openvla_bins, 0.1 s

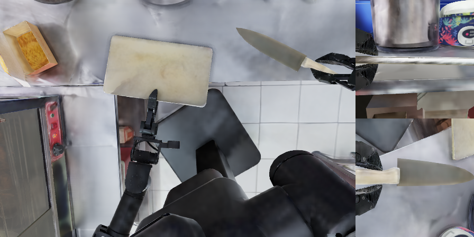R 450 -171 685, -44 -39 81, 44 -88 -18, 26. L -87 -102 813, 15 -99 7, 3 8 100, 14. Camera 868, -6 17 -98

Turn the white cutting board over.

128 128 128 128 128 128 0 128 128 128 128 127 128 0
